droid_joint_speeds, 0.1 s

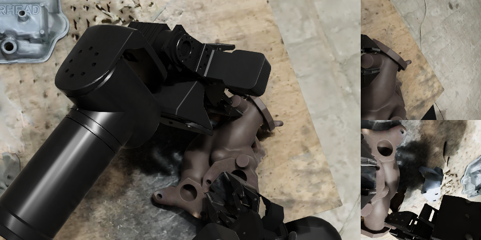R joints 11 -26 71 -130 3 67 -37, 208 18 95, 72 23 -65, 65 -55 52, 32. L joints -11 23 -39 -93 -23 8 -73, 348 -7 91, -14 -66 -74, -93 34 -12, 23. Camera 151 180 851, 21 -13 -97, -3 -99 12

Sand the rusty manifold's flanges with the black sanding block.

[0.02, -0.11, -0.10, -0.17, -0.09, 0.06, 0.12, 1.00, 0.00, 0.00, 0.00, 0.00, 0.00, 0.00, 0.00, 1.00]
